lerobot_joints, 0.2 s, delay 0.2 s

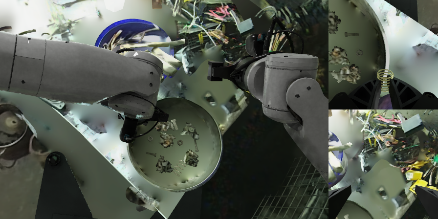R joints -34 -29 44 -119 146 51 -82, 459 -202 198, 53 9 -84, 17 -99 -1, 89. L joints -19 -68 24 -110 -1 -11 -67, 343 12 93, 9 0 -100, 11 99 1, 16. Camera 104 6 852, 34 -8 -94, 11 -99 13
{"right_j1.pos": -33.6, "right_j2.pos": -28.6, "right_j3.pos": 43.7, "right_j4.pos": -119.4, "right_j5.pos": 145.6, "right_j6.pos": 50.8, "right_j7.pos": -82.0, "right_grip.pos": 99, "left_j1.pos": -19.1, "left_j2.pos": -67.8, "left_j3.pos": 24.2, "left_j4.pos": -110.0, "left_j5.pos": -0.8, "left_j6.pos": -11.4, "left_j7.pos": -67.1, "left_grip.pos": 18}

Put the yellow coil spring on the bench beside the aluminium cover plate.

{"right_j1.pos": -33.6, "right_j2.pos": -28.6, "right_j3.pos": 43.7, "right_j4.pos": -119.4, "right_j5.pos": 145.6, "right_j6.pos": 50.8, "right_j7.pos": -82.0, "right_grip.pos": 99, "left_j1.pos": -19.7, "left_j2.pos": -58.0, "left_j3.pos": 26.2, "left_j4.pos": -112.6, "left_j5.pos": 3.7, "left_j6.pos": -19.3, "left_j7.pos": -66.3, "left_grip.pos": 12}
